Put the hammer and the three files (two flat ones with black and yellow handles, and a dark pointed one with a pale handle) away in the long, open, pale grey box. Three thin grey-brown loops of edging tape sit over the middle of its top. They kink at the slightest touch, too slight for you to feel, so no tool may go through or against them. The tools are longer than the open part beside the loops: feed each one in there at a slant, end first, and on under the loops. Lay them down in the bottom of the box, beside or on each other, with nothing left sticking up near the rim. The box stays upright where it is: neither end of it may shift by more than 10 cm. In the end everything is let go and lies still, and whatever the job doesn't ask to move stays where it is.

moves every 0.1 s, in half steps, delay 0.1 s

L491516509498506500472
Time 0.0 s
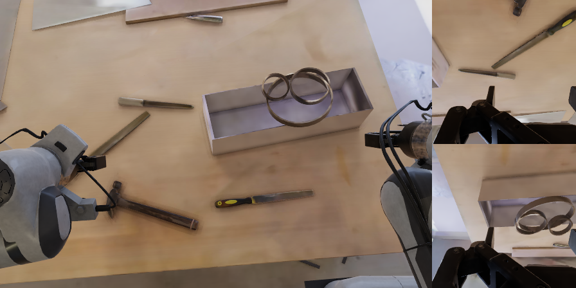C565 R603684343499586551400502494088e597645191 L423690330496588547400499494087e447643182

L482532518496514499472
L461562537490528501476
L444586555486538500485
L429614575482550502494
L421630590479556503500
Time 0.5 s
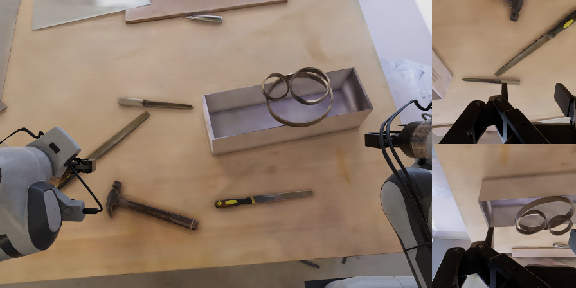C565 R603684343499586551400502494088e597645191 L417701333504591542400500510059e442637191

L412636599477560505500
L403636604477560509500
L397636605476560513500
L395636605478560515500
L398632597480556517500
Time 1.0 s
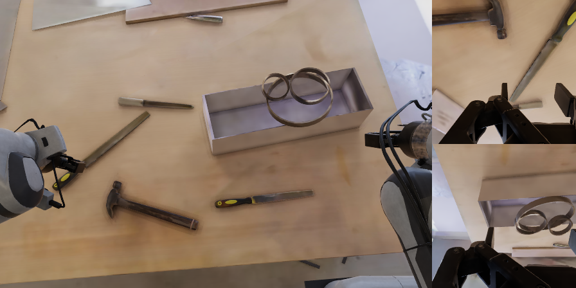C565 R603684343499586551400502494088e597645191 L403727345516595527411502546059e429623222

L399628589482552518500
L411624579485542518500
L420620570489536519500
L437620560491528519500
L453618552492522517500
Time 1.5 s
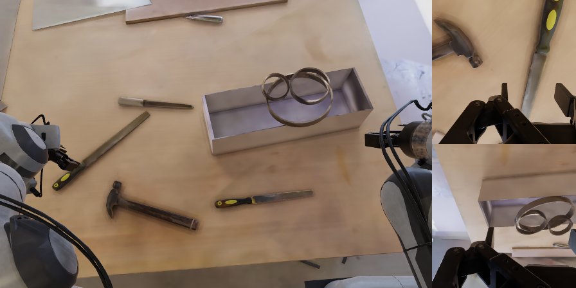C565 R603684343499586551400502494088e597645191 L391749355517597516426503567059e433621260

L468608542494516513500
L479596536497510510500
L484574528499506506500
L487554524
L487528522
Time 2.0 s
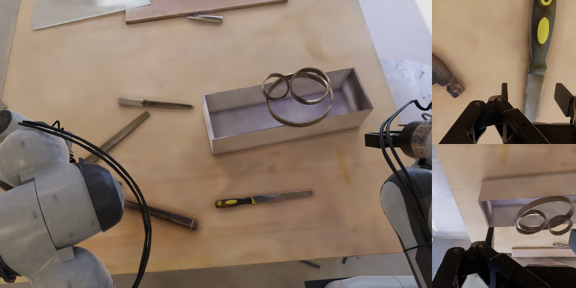C565 R603684343499586551400502494088e597645191 L389767359513599510430502571059e441627282

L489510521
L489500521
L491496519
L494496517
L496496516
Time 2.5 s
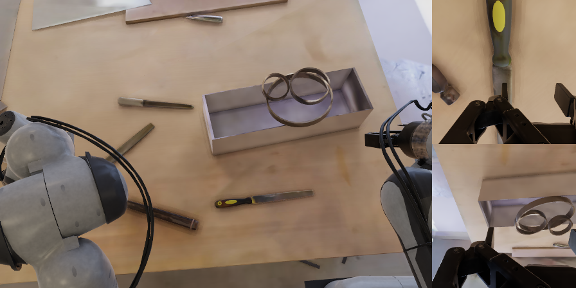C565 R603684343499586551400502494088e597645191 L388768359513599510430502572059e442629285

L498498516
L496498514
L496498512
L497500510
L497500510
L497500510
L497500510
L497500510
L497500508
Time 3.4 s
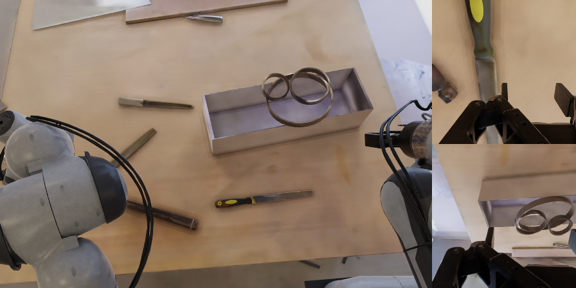C565 R603684343499586551400502494088e597645191 L388768361513598512430501572059e442629285

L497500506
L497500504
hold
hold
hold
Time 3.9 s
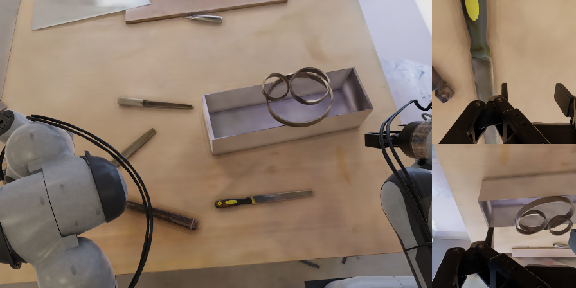C565 R603684343499586551400502494088e597645191 L388768362513598512430500572059e442630285

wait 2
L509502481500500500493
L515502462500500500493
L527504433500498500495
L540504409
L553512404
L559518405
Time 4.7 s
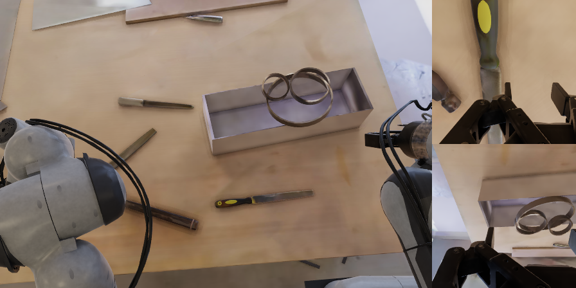C565 R603684343499586551400502494088e597645191 L389771354511599511429500570052e441629284

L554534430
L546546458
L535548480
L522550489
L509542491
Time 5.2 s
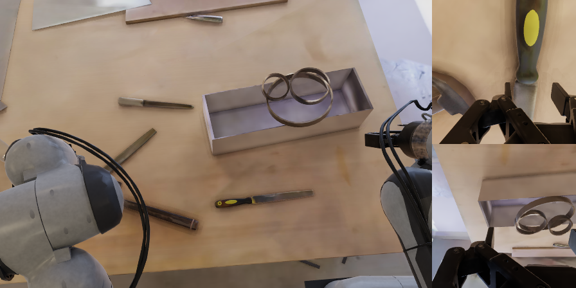C565 R603684343499586551400502494088e597645191 L396778346513598513430500571052e441628282

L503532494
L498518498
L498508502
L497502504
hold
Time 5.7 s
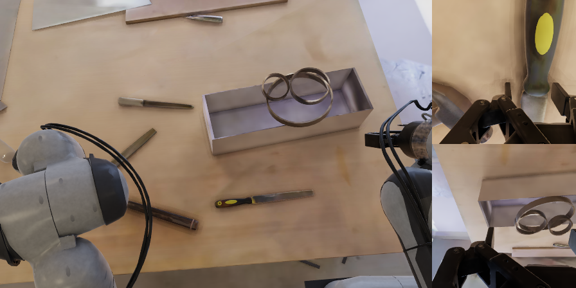C565 R603684343499586551400502494088e597645191 L397783346513598512430500571052e442630286

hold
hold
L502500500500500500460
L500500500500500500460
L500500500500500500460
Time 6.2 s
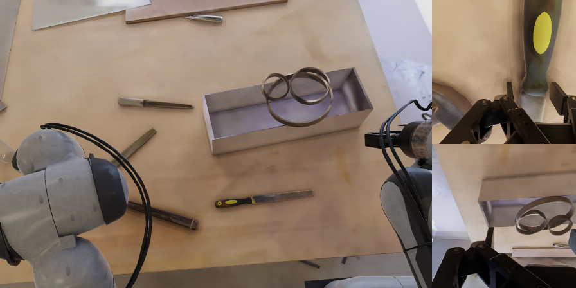C565 R603684343499586551400502494088e597645191 L396782346513598512430500571040e442630286

L500500500500500500460
L502500498500500500468
L502500498500500500468
L502484498500500500468
L502468498
L502436498
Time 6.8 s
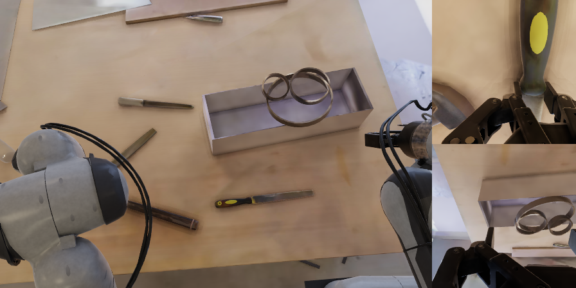C565 R603684343499586551400502494088e597645191 L396782346512598512430500571032e441629285

L502406498
L508386499
L521378493503496494490
L534382486503496490490
L541388481504496488490
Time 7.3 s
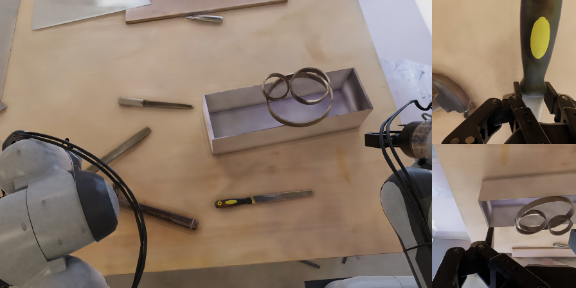C565 R603684343499586551400502494088e597645191 L392768348507599511431497572032e439624273

L547384482502498486490
L550378485502500486490
L565362495502504488490
L575348500504506488490
L591338512503512490490
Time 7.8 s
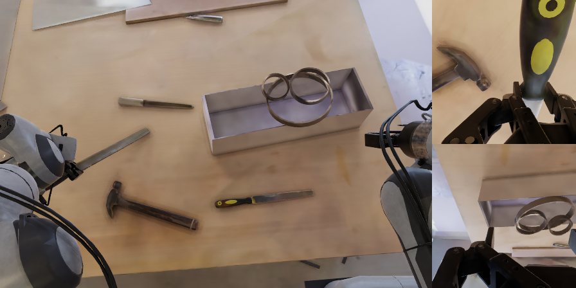C565 R603684343499586551400502494088e597645191 L398748349510599511433498574032e432619252

L600334519503514492490
L606336524501518494490
L607344526499520496490
L605350528498520498490
L607354530496520497490
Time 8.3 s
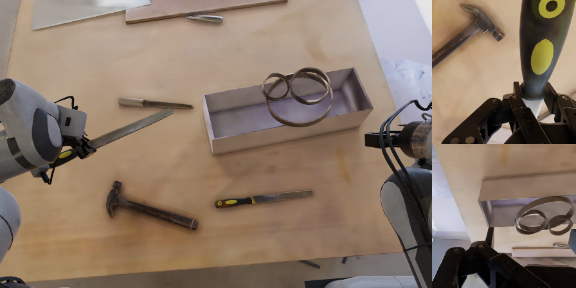C565 R603684343499586551400502494088e597645191 L418721357516598513443498582032e429618237

L611360533496522499490
L614364537496522497490
L618372540496522497490
L619380542497522496490
L611398543494520497490
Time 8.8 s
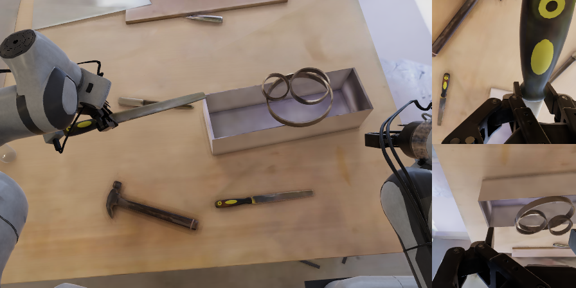C565 R603684343499586551400502494088e597645191 L439697365519598512459497591032e431618238

L603414544494520497490
L588432540492518499490
L576444536494516499490
L557456528494512499490
L542464520494510499490
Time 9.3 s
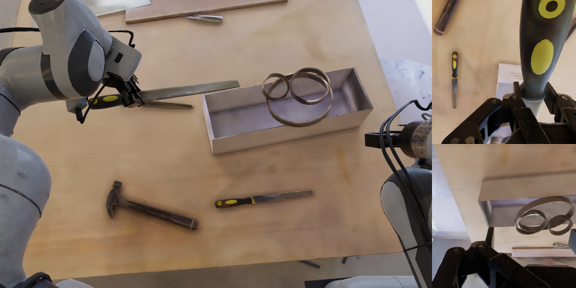C565 R603684343499586551400502494088e597645191 L457686372521597509470498595032e435618245

L521472509494506499490
L508478501494504499490
L501480496
L499482494
L497482494
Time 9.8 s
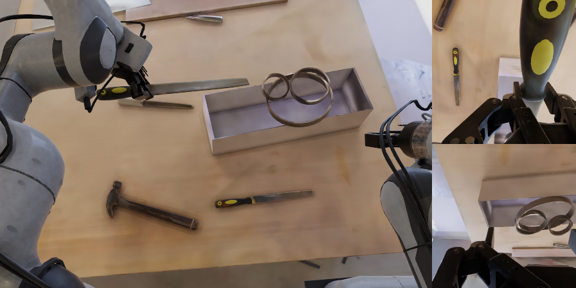C565 R603684343499586551400502494088e597645191 L461685374521597508473498596032e437617249

L497484492
L497484492
L497484492
L497484492
L497484492
L497484492
L497486494
L496490497
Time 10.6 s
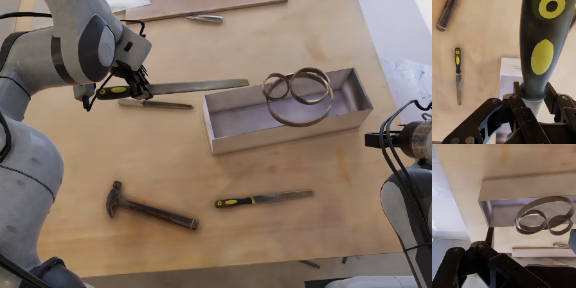C565 R603684343499586551400502494088e597645191 L460683373522597506473500596032e437618249

L500496500
L502500498
L502500498
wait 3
L504522503497498508490
L505542505496500514490
L511580510493500525490
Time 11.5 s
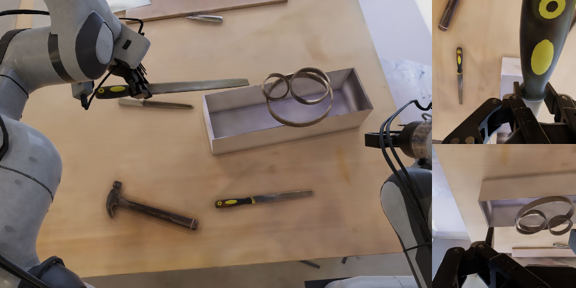C565 R603684343499586551400502494088e597645191 L461684373521598505473501596032e438618251

L511612511491500537490
L524632517492500543490
L535640523494500544490
L551630525497500536490
L561618528500500532490
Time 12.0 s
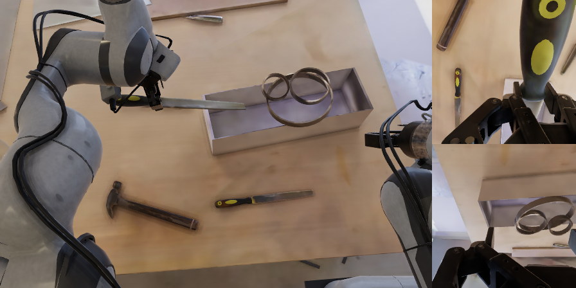C565 R603684343499586551400502494088e597645191 L467704375500600496475504597032e446619260

L569602529503500525490
L573588530503500521490
L576578532504500517490
L578572537504500513490
L579572541505500509490
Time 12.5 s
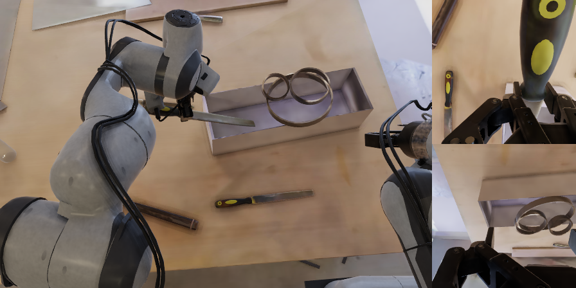C565 R603684343499586551400502494088e597645191 L482722378490599494476504597032e456623271

L581572541506500503490
L584574539504498497490
L586572538505498491490
L588572536506498487490
L588570536506498485490
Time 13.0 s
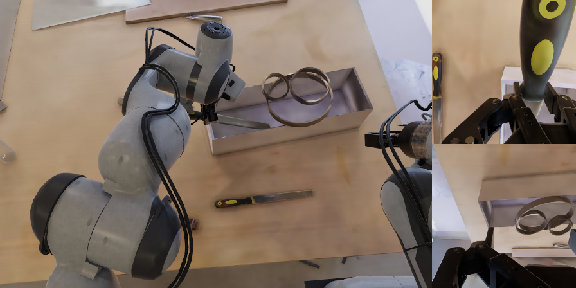C565 R603684343499586551400502494088e597645191 L498735383492599494477504597032e465629279

L588566534504498482490
L586564534504498482490
L586558536503498480490
L584554535503498480490
L582552535503500480490
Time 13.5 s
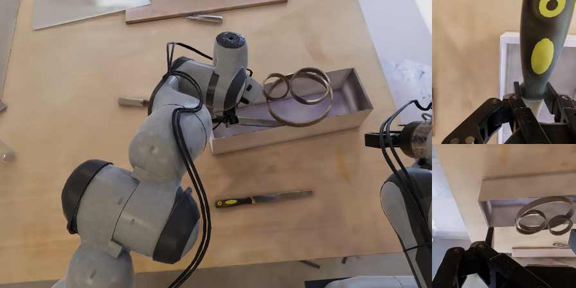C565 R603684343499586551400502494088e597645191 L515746387502600494476506597032e471636286

L580550537501500480490
L578550535501500478490
L576550536499500478490
L560562532497498479490
L546572530493498479490
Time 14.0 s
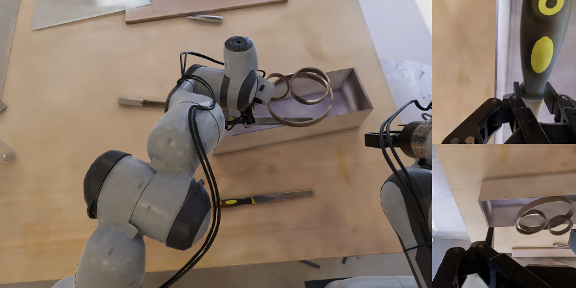C565 R603684343499586551400502494088e597645191 L530754390514599492476511597032e475644294

L527584528490498483490
L513590524490498485490
L503592521491498489490
L500590516493500493490
L500580514
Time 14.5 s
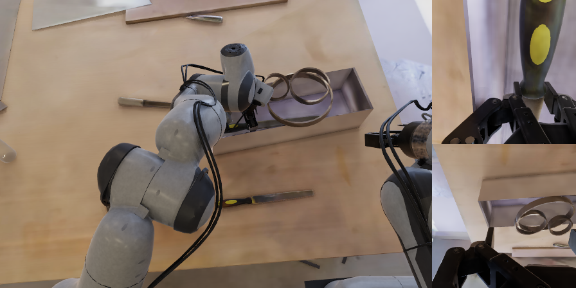C565 R603684343499586551400502494088e597645191 L533769392521597485477519595032e476653301

L502570512498500498490
L502552512
L502540512500498498490
L501526510
L499516510
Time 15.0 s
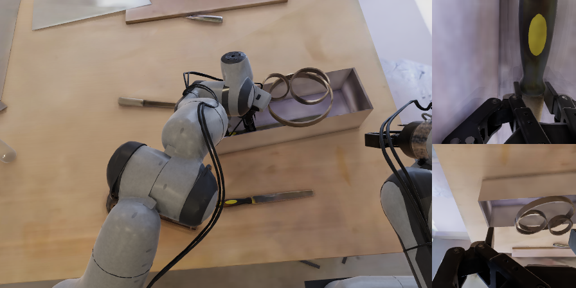C565 R603684343499586551400502494088e597645191 L534778393520596483478521595032e478660305

L497510510502496498514
L497506508502496498511
L497504508502496498511
L495506505500496498505
L490492501
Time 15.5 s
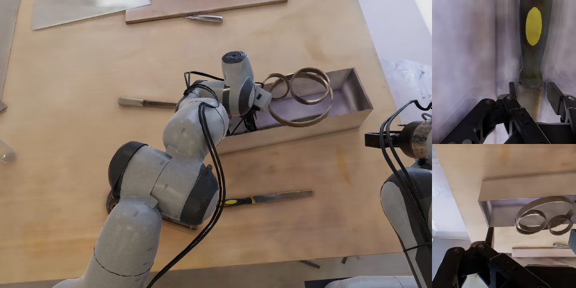C565 R603684343499586551400502494088e597645191 L534777394521596484478521595043e478660305

L484478498
L474440497504498503500
L463404491507498507500
L449366487514498514500
L432342481519498523500
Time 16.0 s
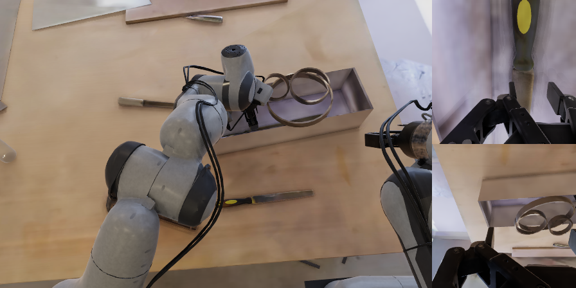C565 R603684343499586551400502494088e597645191 L534767398521597489478516596043e476655302

L427344460521498525500
L429356440519498525500
L444396394514500518517
L455432357509502511517
L463474320506506503513
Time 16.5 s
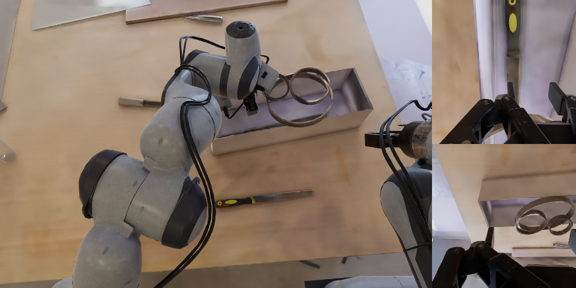C565 R603684343499586551400502494088e597645191 L529739392512599500479503598055e471638288

L466502300506506499505
L465528290507508495500
L464544283507508493500
L464556283507508491500
L464562287507508491500
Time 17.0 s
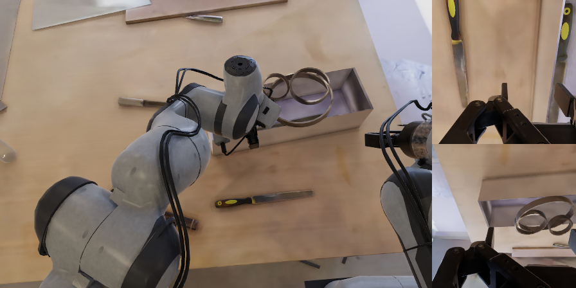C565 R603684343499586551400502494088e597645191 L530741362516599500484502599059e464625271

L465572306507508491500
L467580324507508491500
L474590363507508493500
L479600398507506495500
L484596435506504499500
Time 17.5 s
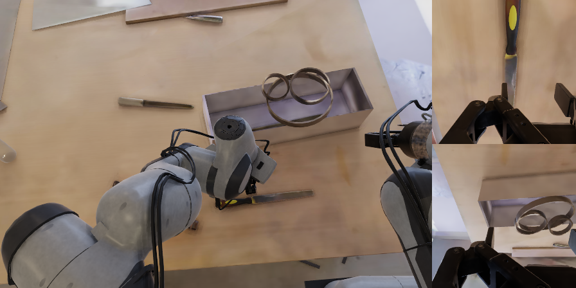C565 R603684343499586551400502494088e597645191 L529754334522598500488503599059e459621261

L489592462506504501500
L492578481506504501500
L493568489506502501500
L491548491506502501500
L491530493506502503500
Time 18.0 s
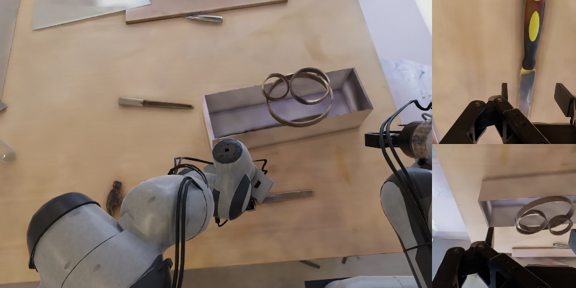C565 R603684343499586551400502494088e597645191 L530766330523597500488503599059e464623264

L491516493506502503500
L491510495506502501500
L491508493506502501500
L489510492
L489510490
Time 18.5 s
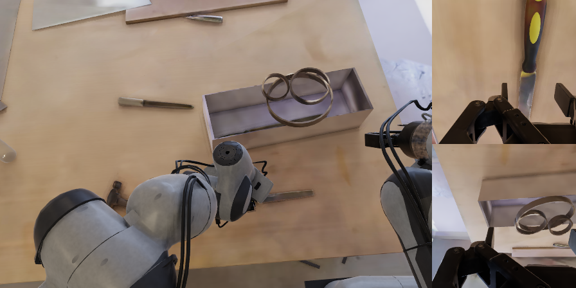C565 R603684343499586551400502494088e597645191 L530767331523597501488502599059e465623265

L489510490
L489510490
L489510490
L489510490
L487510490
L485510490
L487506494
L490502499
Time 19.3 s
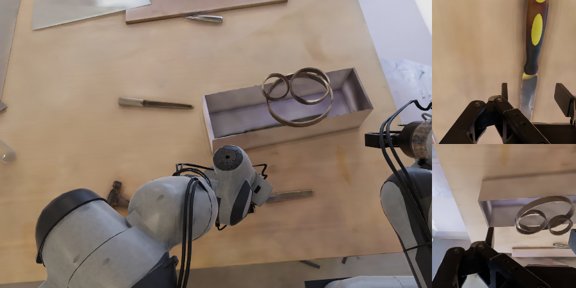C565 R603684343499586551400502494088e597645191 L530768329522597502489500599059e465623265

L494498501
L496498501
L496498501
L496498501
L496498501
L496498501
L496498501
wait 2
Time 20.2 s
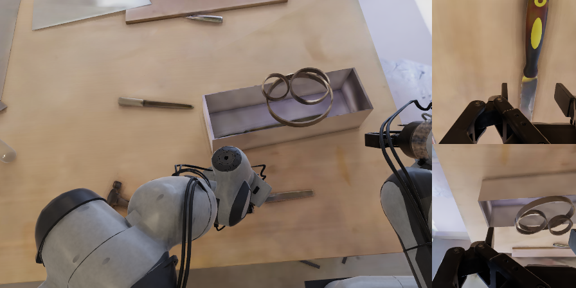C565 R603684343499586551400502494088e597645191 L529769330522597503489500599059e465623265

hold
hold
hold
L501514506500500500486
L502530514500500500486
L506552517500500500489
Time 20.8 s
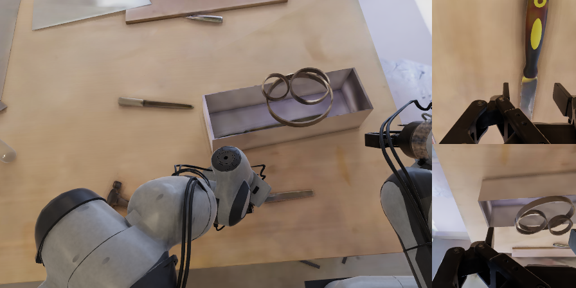C565 R603684343499586551400502494088e597645191 L529769330523597503489500599047e466624266

L512570516
L518574515
L524570515
L524554517
L524540517
